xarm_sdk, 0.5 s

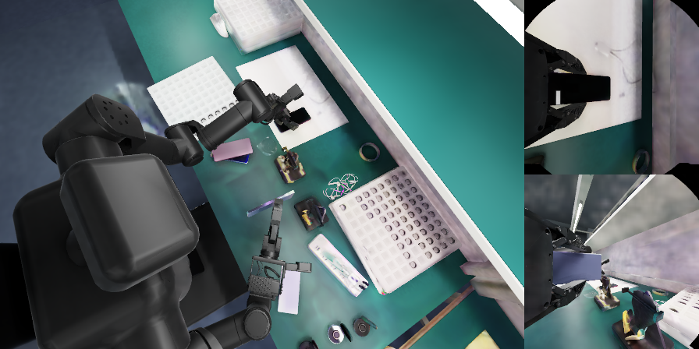R 320 -14 186, 61 79 -1, 0 -1 -100, 74. L 581 310 11, 57 0 -82, 0 -100 1, 72. Camera 204 -114 926, 15 27 -95, 89 -46 1
right.set_servo_cartesian([320.2, -14.4, 185.7, -90.6, -0.1, -37.4])
right.set_gripper_position(579)
left.set_servo_cartesian([580.7, 310.2, 11.1, 179.6, -35.0, 0.3])
left.set_gripper_position(565)

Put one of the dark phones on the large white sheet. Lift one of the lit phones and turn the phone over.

right.set_servo_cartesian([318.6, -11.8, 187.4, -90.2, 0.1, -37.2])
right.set_gripper_position(463)
left.set_servo_cartesian([581.1, 308.3, 10.7, 179.6, -35.1, 0.3])
left.set_gripper_position(649)
